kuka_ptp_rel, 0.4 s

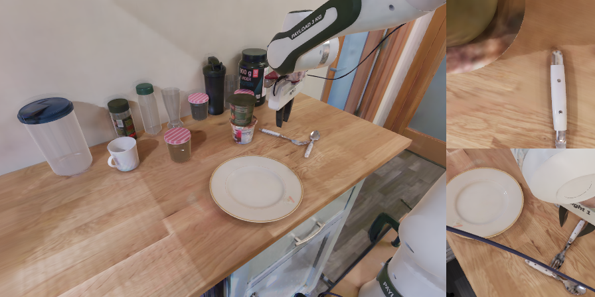R joints -11 -1 -6 -126 -1 128 13, 510 -158 79, 0 0 -100, 28 -96 0, 40. Camera 47 447 511, 64 -48 -60, -60 -80 -1

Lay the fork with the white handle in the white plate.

PTP_REL {A1 -0.45, A2 1.55, A3 -0.44, A4 1.95, A5 0.12, A6 -0.57, A7 -1.64}
GRIP(39.5)
